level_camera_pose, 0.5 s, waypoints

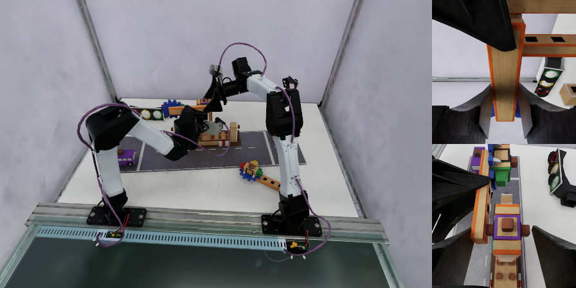R -49 600 878, -97 24 -7, -7 1 100, 77. L -115 608 839, 10 -2 100, 0 100 2, 31. Camera 819, -1 69 73, 100 1 0
R488650469403524493493501600077 L471652460510498600500600502031

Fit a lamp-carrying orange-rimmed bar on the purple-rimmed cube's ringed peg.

R488650470404526495495501600021 L471652462511499599500600501000
